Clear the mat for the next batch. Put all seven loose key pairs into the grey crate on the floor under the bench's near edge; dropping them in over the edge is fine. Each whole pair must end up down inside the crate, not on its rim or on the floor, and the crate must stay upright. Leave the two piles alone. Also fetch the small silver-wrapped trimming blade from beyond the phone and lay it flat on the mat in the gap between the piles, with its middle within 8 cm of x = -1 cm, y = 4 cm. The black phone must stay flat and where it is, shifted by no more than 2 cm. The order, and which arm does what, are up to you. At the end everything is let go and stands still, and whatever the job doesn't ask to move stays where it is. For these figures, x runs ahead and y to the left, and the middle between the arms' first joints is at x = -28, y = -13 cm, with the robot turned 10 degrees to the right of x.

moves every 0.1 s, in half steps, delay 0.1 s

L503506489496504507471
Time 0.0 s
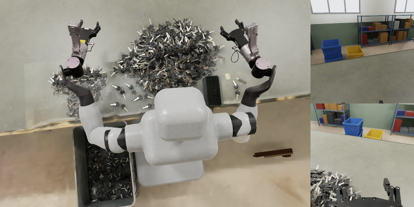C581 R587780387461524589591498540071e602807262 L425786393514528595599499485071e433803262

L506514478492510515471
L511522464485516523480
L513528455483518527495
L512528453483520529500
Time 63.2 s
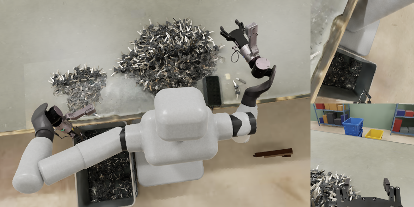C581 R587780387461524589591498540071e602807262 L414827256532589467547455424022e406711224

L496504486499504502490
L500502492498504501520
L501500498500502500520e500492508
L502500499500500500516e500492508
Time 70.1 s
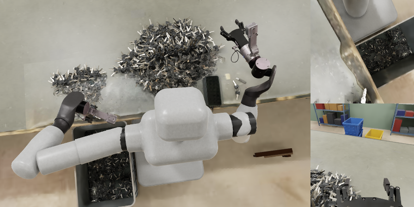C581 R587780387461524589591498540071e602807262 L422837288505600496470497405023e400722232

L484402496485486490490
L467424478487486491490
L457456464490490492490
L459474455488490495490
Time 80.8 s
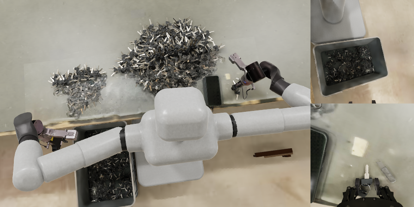C581 R612840326501600500591500541028e650729274 L389828248524593471494472404041e407708226

R501500502500500500488
R501500502500500500491
R500500500500500500491
R500500500500500500491
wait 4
R498472501
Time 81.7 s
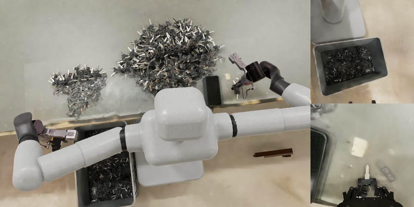C581 R612841326501600500591500541022e650728274 L389828248524593471494472404041e407708226

R496444499
R484412500503494510490
R470396498501490518490
R450408493498488523490
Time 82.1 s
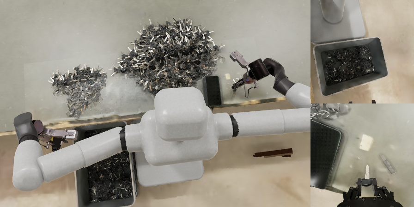C581 R609828325494600498590506543022e649721270 L389828248524593471494472404041e407708226

R428426488498484530490e485454481
R423454483497484528490e491472496
R435474482496486522490
R439484481495488520490
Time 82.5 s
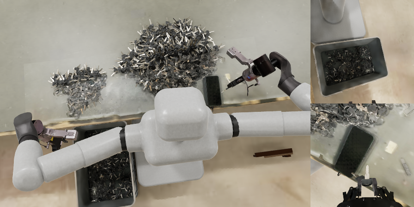C581 R595815322476597495582524551022e647714267 L389828248524593471494472404041e407708226

R436488484496486522490
R428492486496486524490
R432494485497488521490e505518519
R431496483497486521490e504518522
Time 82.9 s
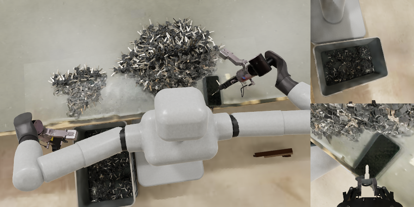C581 R582813319461592489573537557022e648718269 L389828248524593471494472404041e407708226

R430498479496486522490
R426498480496486522490
R427498482500486523490
R425498483500486523490e506558523
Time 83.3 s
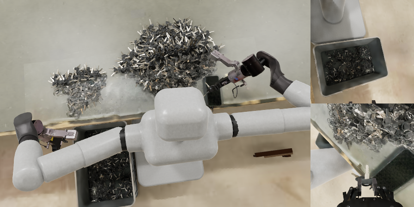C581 R568812316450585484561548563022e650725273 L389828248524593471494472404041e407708226

R424498481498486523490
R451500486498492515490
R451500488499494513490
R439500487502490516490
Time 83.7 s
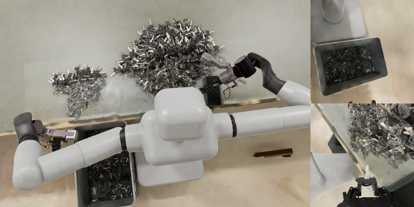C581 R556812314440578479549556567022e650737277 L389828248524593471494472404041e407708226

R421498484502488522490
R447496487500492515490
R449498489501492512490
R438500492504490514490
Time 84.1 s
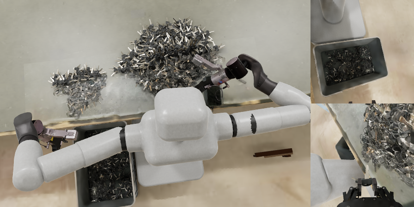C581 R544812312434571476538559571022e649751280 L389828248524593471494472404041e407708226

R424498485503490520490
R450498491502494514490e485534521
R452500490501494512490e484528525
R440502493503492512490
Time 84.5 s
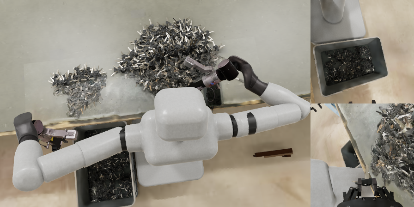C581 R532812309428565473528561574022e645763284 L389828248524593471494472404041e407708226

R425498489504490515490
R450498493503494512490
R450498493505494509490e478522527
R438500492505494511490e468528535
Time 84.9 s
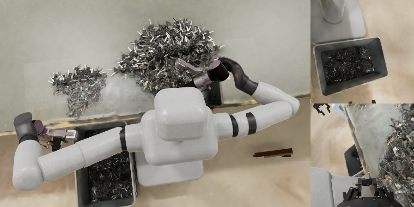C581 R521812308425559472519561577022e639772288 L389828248524593471494472404041e407708226

R424498487506490515490
R452500492505494509490
R450498491504494507490
R438500494506494509490
